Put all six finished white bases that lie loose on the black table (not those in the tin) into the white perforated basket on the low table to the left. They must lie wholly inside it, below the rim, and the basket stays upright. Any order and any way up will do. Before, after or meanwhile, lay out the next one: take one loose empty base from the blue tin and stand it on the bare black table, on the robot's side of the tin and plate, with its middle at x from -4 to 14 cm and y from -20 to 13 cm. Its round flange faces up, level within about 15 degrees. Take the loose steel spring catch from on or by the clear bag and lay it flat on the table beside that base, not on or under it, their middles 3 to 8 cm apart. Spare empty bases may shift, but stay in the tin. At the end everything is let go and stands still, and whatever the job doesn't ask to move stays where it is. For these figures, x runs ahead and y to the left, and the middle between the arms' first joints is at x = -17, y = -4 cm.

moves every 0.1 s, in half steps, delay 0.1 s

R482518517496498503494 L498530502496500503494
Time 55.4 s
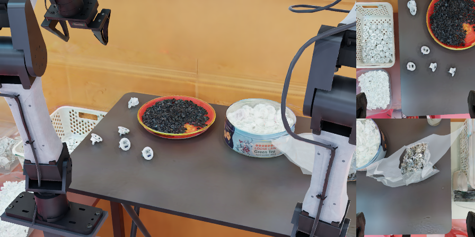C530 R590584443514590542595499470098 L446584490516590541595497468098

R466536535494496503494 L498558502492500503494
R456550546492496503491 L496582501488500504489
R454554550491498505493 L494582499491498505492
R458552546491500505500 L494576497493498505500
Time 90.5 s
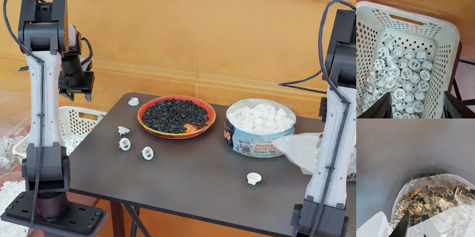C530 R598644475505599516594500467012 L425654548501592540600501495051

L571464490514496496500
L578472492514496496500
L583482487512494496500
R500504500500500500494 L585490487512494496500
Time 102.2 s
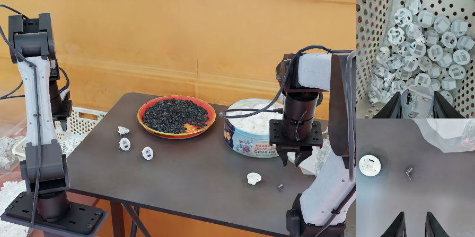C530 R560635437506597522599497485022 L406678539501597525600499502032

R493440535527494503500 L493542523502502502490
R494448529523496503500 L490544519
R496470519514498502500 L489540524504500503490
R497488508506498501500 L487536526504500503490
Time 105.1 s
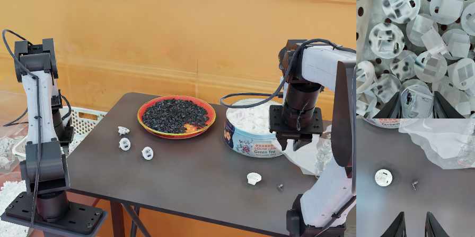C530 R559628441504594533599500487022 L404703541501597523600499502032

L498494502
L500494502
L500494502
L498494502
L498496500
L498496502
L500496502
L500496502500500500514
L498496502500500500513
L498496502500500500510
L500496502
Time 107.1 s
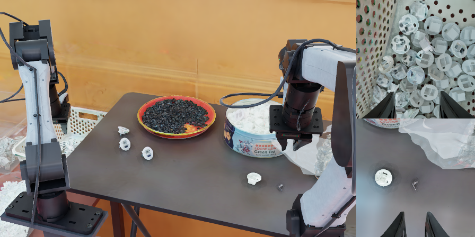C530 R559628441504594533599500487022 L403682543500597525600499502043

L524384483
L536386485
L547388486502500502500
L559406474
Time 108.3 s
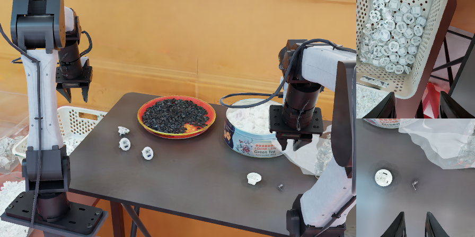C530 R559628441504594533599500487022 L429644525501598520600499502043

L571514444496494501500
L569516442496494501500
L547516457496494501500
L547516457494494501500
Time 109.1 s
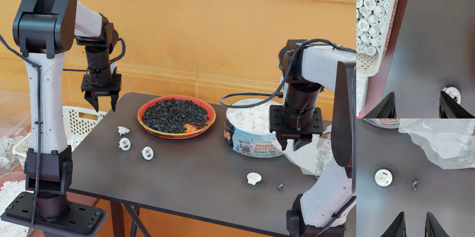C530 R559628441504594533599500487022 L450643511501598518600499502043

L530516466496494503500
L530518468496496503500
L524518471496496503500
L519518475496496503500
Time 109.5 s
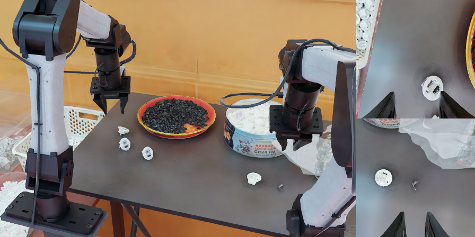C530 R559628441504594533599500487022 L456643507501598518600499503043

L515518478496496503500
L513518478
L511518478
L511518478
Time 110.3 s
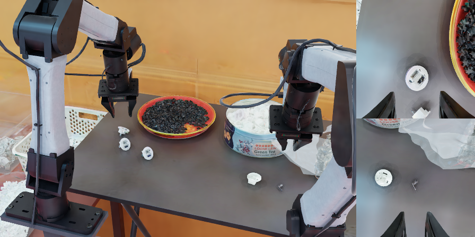C530 R559628441504594533599500487022 L461643503501598518600498504043

L496518488
L498518488
L499518490
L499514492
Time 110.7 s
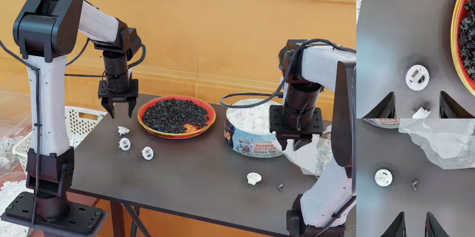C530 R559628441504594533599500487022 L461643503500598517600499505043

L499510494
L499508496
L500506498
L500504500
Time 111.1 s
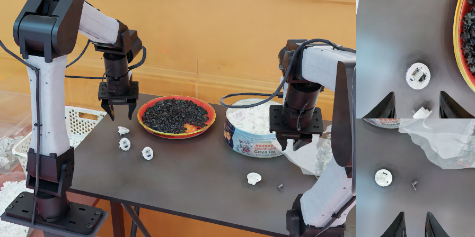C530 R559628441504594533599500487022 L461644502500599517600500505043

L500504500
L500504500
L500504500
L500504500
L500504500
L500504500
L500504500
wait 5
L500518502
L500534502
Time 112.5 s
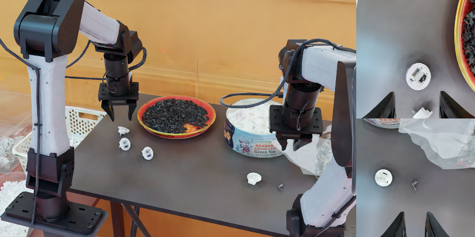C530 R559628441504594533599500487022 L461645502500599517600500505043

L499544496
L497534490494500503500
L499526494
L500522498
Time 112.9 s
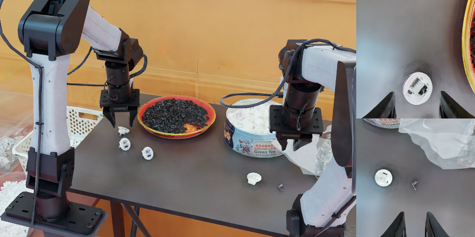C530 R559628441504594533599500487022 L461651503499599517600500505043

L499522496
L497522494
L497516494
L499516494
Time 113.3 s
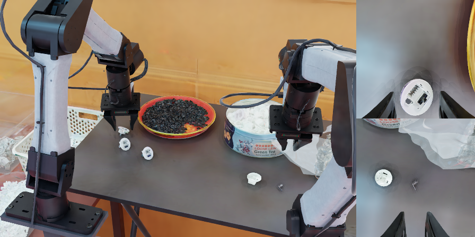C530 R559628441504594533599500487022 L462654503499599517600500505043

L499516494
L499520496
L497514494
L497510494
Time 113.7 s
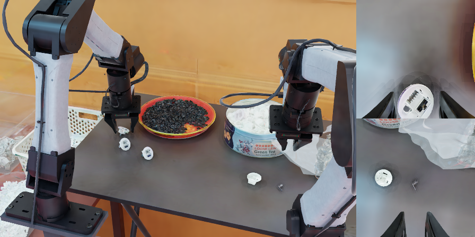C530 R559628441504594533599500487022 L462656503499599517600500504043

L497504494
L497504496
L497504496
L497504496
L497502496
hold
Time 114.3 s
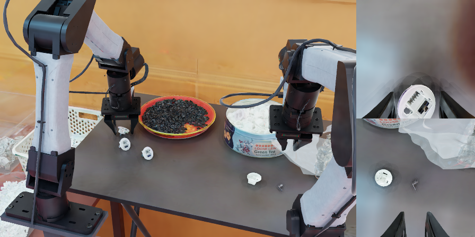C530 R559628441504594533599500487022 L462656503499599516600500504043

hold
hold
L500500500500500500463
L500500500500500500463
L500500498500500500477
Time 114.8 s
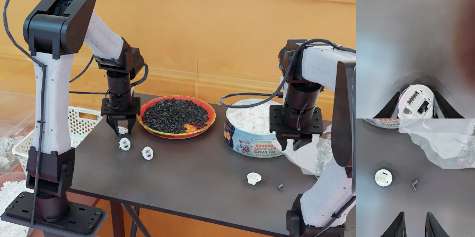C530 R559628441504594533599500487022 L462657503499599516600500505031

L500500500500500500477
L500500500500500500477
L495470505
L489438510
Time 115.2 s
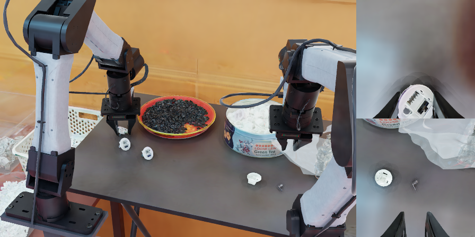C530 R559628441504594533599500487022 L461657503499599516600501505031

L470426530
L458416564513502494490
L447420572517502494490
L441440568515506494490
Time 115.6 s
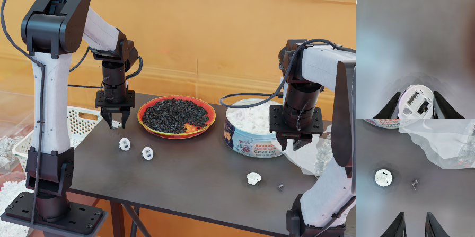C530 R559628441504594533599500487022 L456651505497599512600503507031

L440456566511508494490
L436468567509508495490
L460480550505510495490
L459492544501510496490
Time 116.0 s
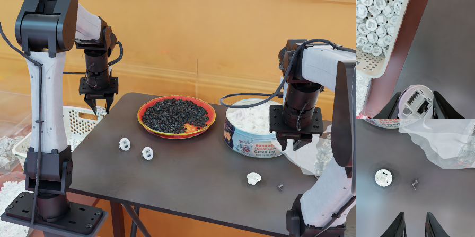C530 R559628441504594533599500487022 L444646514496598518600502509031

L454494550503510496490
L439492561505508495490
L456490546505508495490
L460496548505508493490
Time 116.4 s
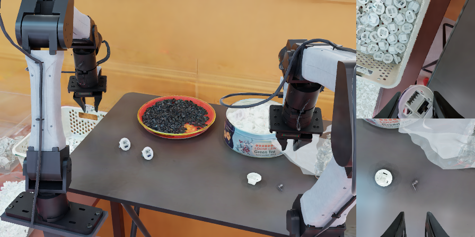C530 R559628441504594533599500487022 L436648520496599516600503508031

L455502554505508493490
L449506557505508493490
L447518556505506495490
L449526557507508495490
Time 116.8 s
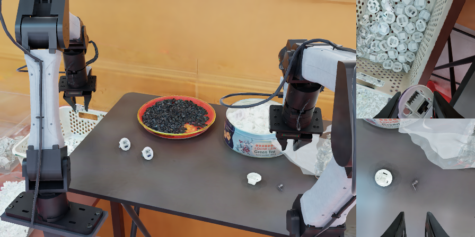C530 R559628441504594533599500487022 L427651526496599516600503507031

L459524552509508495490
L462536545507508495490
L466544545509508495490
L471544542509506495490
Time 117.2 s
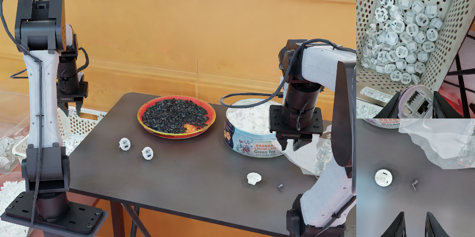C530 R559628441504594533599500487022 L420659532496598517600503507031

L476552533505506493490
L480558531507506495490
L482560531507506495490
L487568522505504495490
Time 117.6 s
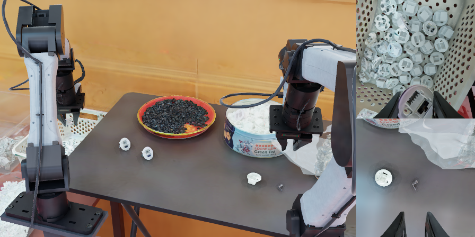C530 R559628441504594533599500487022 L416671535496598519600503506031

L490574513503504494490
L491572509503504494490
L492576503501504494490
L494572501501504494490
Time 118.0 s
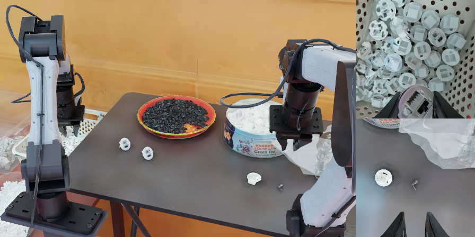C530 R559628441504594533599500487022 L414683538496597522600503506031

L496568497499504494490
L497548496499504494490
L498538498499504494490
L496530503501504494490
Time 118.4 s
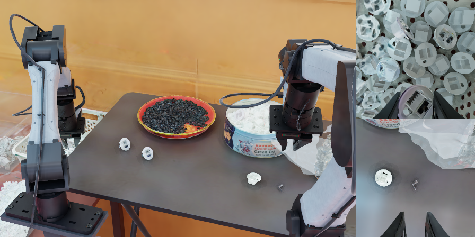C530 R559628441504594533599500487022 L414693538496598522600503506031

L496530503501504494490
L497526504501504494490
L497520508503504494490
L498516512503504494490
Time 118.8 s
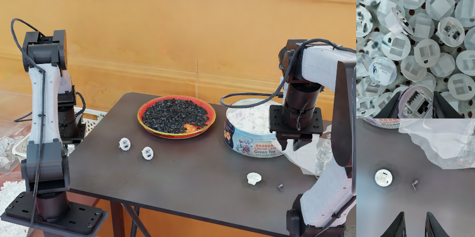C530 R559628441504594533599500487022 L414698537497598520600502505031

L496514513505502495490
L496514515505502495490
L494510517505502495490
L496506513503502496490
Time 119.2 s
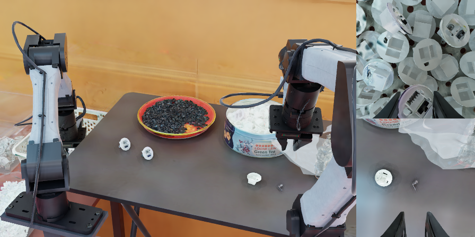C530 R559628441504594533599500487022 L414701536497598521600502505031

L494500517505502495490
L495494521505502495490
L495494521505502495490
L495494521505502495490
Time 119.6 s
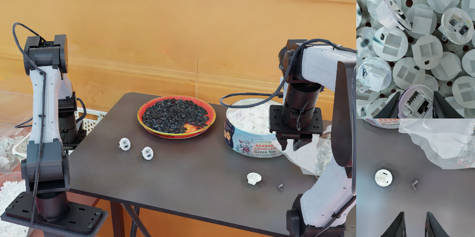C530 R559628441504594533599500487022 L414702536497598520600502505031

L494494519505502495490
L496494513505502495490
L499498506
L501498504
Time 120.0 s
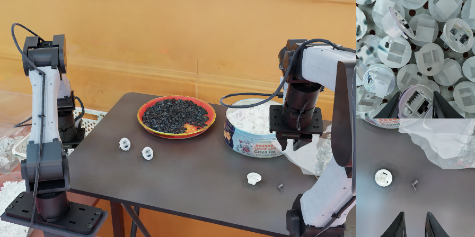C530 R559628441504594533599500487022 L413702538498598522600500505031

L503498504
hold
hold
hold
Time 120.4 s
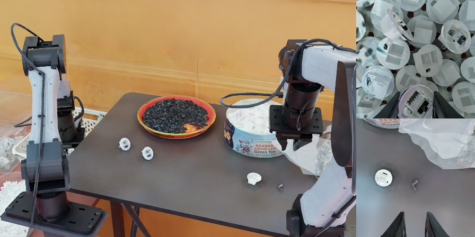C530 R559628441504594533599500487022 L413702538500597522600499504031

hold
hold
L500500500500500500514
L500500500498500500513
L500500500498500500511
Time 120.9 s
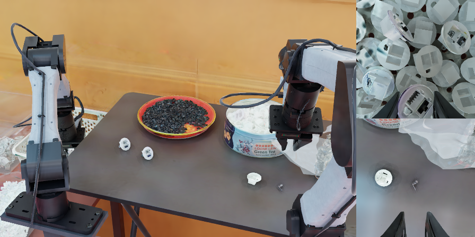C530 R559628441504594533599500487022 L413702538500597523600499504037

hold
L499502496
L501504496
L501474494
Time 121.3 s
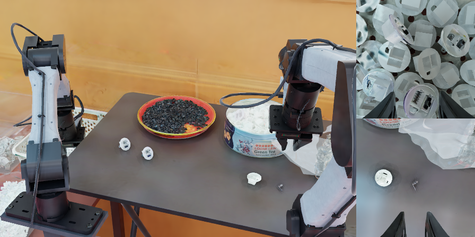C530 R559628441504594533599500487022 L413701539500597523600499504043

L501442494
L502406498
L501370510508500503500
L502344518512500502500
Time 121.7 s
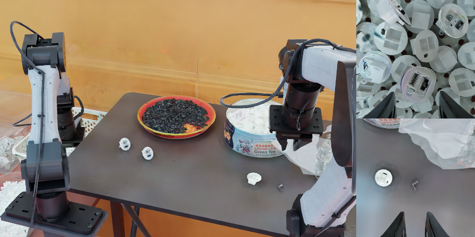C530 R559628441504594533599500487022 L414698535501599517600499504043

L506342511510500503500
L512346498506500503507
L514348496504500503507
L523352491506500503506
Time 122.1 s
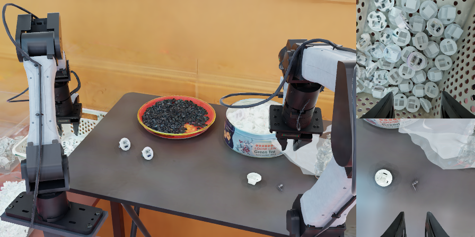C530 R559628441504594533599500487022 L414676534501599517600498504048

L529354494513500504500
L540368485513498504500
L548384469510496503500
L556414450504496503500
